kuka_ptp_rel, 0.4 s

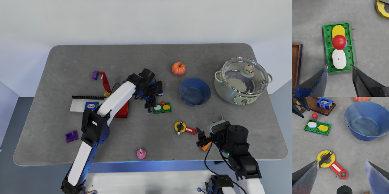R joints 1 34 36 -40 -14 -13, 237 -258 179, 72 26 -64, 34 -94 1, 64. L joints -35 138 129 -63 19 53, 410 -55 69, -1 -43 -90, -100 1 1, 34. Camera -2 3 914, 47 -1 -88, -3 -100 0

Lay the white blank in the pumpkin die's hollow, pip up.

R: GRIP(65.0)
L: PTP_REL {A1 -1.37, A2 -1.85, A3 -9.60, A4 10.55, A5 -2.89, A6 -8.55}
L: GRIP(33.3)
